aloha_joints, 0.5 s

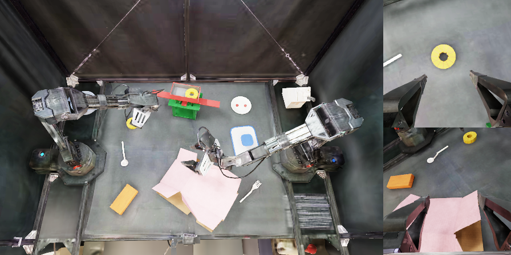R joints 15 1 36 -95 31 131, -17 3 147, 28 82 -49, 86 -45 -25, 73. L joints 24 11 21 20 82 -147, 183 226 80, 15 45 -88, 96 -29 2, 69. Camera -308 4 1033, 42 -2 -91, -2 -100 1
[0.427, 0.195, 0.365, 0.349, 1.423, -2.571, 0.94, 0.268, 0.014, 0.632, -1.666, 0.534, 2.280, 1.00]

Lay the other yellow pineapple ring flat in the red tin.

[0.435, 0.213, 0.404, 0.353, 1.407, -2.591, 0.96, 0.268, 0.014, 0.632, -1.666, 0.533, 2.280, 1.00]
